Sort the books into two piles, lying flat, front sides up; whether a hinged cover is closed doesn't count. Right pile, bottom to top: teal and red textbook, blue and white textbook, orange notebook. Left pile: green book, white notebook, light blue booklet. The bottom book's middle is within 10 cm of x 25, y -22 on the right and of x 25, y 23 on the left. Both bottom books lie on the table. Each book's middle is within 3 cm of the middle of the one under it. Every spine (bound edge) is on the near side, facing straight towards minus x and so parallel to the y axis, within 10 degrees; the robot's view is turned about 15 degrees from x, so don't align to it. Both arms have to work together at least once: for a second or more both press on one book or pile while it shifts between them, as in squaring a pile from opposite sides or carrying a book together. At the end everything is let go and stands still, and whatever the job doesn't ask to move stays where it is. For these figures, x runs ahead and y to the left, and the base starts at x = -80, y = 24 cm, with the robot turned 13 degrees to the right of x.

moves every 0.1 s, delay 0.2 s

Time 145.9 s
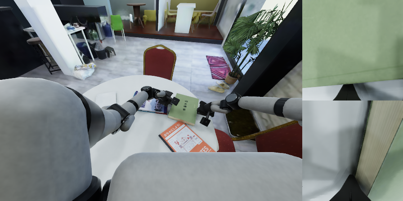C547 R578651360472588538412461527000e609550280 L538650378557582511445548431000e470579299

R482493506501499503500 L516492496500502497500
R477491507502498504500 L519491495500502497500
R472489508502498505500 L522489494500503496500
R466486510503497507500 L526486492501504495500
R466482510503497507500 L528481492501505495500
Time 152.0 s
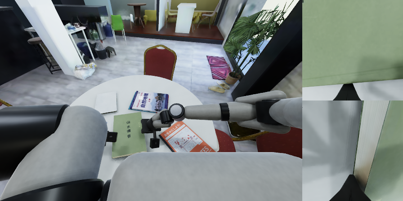C545 R492644323456589515412461472000e592561297 L448642315536583543495547412000e414529253

R466487482499494506500 L523494497502501491500
R466488481498494506500 L523494498502501490500
R468488481498494506500 L525494498502502490500
R470485484499495507500 L527492500502502491500
R472486484499495507500 L529493501502502491500
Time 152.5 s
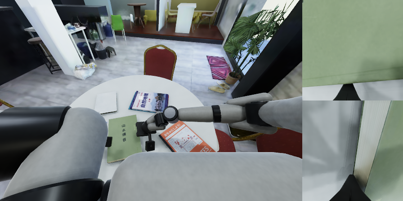C545 R487646321456589513413462469000e588564298 L444645312535583544498547412000e415529252

R472488484499495507500 L528494501502502491500
R472487483498495507500 L528494503503502491500
R474487484498495507500 L530494503502503491500
R475487485498495507500 L531494503502503491500
R476486485498495507500 L532493503502503491500
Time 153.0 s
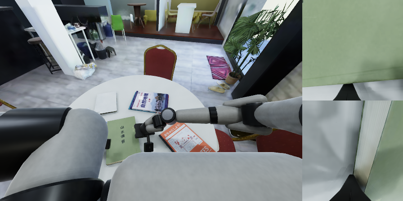C545 R485648321456589513413462468000e586566298 L443647310534583544499547412000e414530252

R476484485498496507500 L532491504502503490500
R476484486499496507500 L531490505502503491500
R476484485498496507500 L532490505502503491500
R476484485498495506500 L532490504502503491500
R476484485498495506500 L532490504502503491500
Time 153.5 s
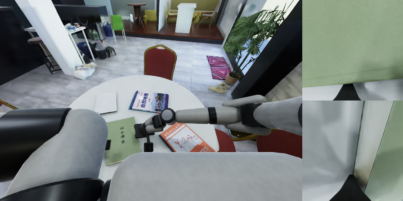C545 R485648321456589513413462468000e586566298 L443648310535583544499547412000e414531252

R476484486498496507500 L532490505502503491500
R476484486498496507500 L532490505502503491500
R476484485498496507500 L532490504502503491500
R486489491499497504500 L520493503501502493500
R496495497500499502500 L509495501501501496500
R503497500500499501500 L501496501501500497500
R510499503500500499500 L494496501501500499500
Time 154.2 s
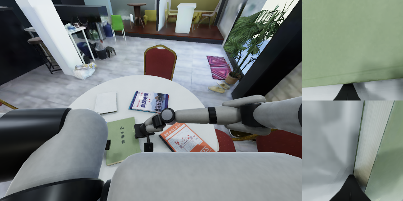C545 R485648320456589513414462467000e586566298 L443648310535583543499547412000e414531252

R512498503 L492495500
R511496503 L494494500
R510486503 L496484501
R506475502 L501474502
R517475497501505499500 L515473507498498498500
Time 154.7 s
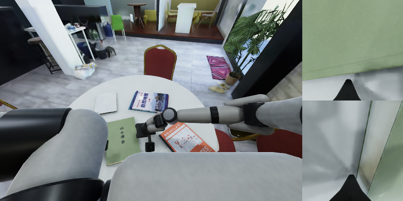C545 R487647321455588513414461468000e588565297 L440646309536582544499547412000e415529252

R531482491501510498500 L530477512495496496500
R548496482499516496500 L544487514491494495500
R555502479498518496500 L550494515490493494500
R556503478499519496500 L556496517490493493500
R556503478499520496500 L557495518491493493500
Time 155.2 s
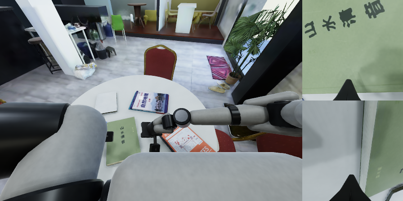C545 R499637315457588520410460484000e601557290 L453639313537585537510536407000e415526252

R555502476499520497500 L557494519491493493500
R556502477499520497500 L558494517490494493500
R555502476498519497500 L558493517490494492500
R554501477499519497500 L559493518490494492500e509539522
R552500477499519498500 L559493517490494492500e515538528
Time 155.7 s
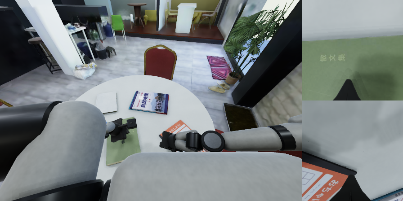C545 R523638304468589531408463513000e615550276 L476640320540587528524519405000e414541255

R552500475499520498500e511472472 L558490522492494493500
R552500476499520498500e508472473 L556490523492493493500
R551498479500519497500 L557493517490493493500
R552496482501519497500 L557493517490494493500
R550499473499519498500 L558492518491494493500
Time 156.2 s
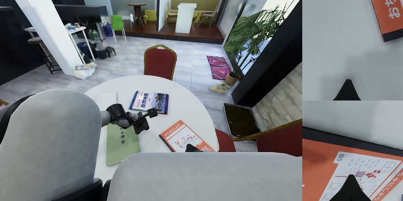C545 R551638292485590540418465546000e622537260 L505639328548586515538495408000e424564269

R546500476498518498500 L552492516492494494500
R541500479498516499500 L547492514493495494500
R530499483499512499500 L535493510494496495500
R524499486499509499500 L526494507496497497500
R512499492498505500500 L514495503
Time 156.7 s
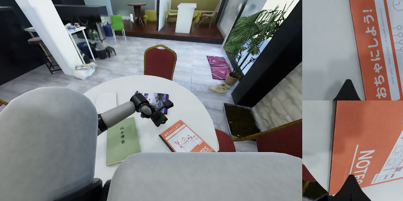C545 R569638283496590543432466565000e624529250 L526638336554584509546480414000e439579279

R506499496498502499500 L505496500
R502499498 L501496500
L500496500
L500496500
L500496500
L500497501
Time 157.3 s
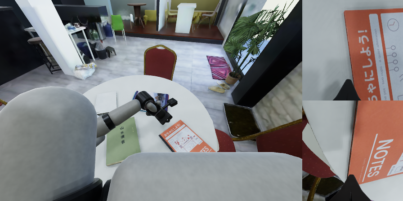C545 R574638280499591542436467569000e624526247 L531637337555583508547477415000e444582281

L500498501
hold
hold
hold
R499509500 L500508500
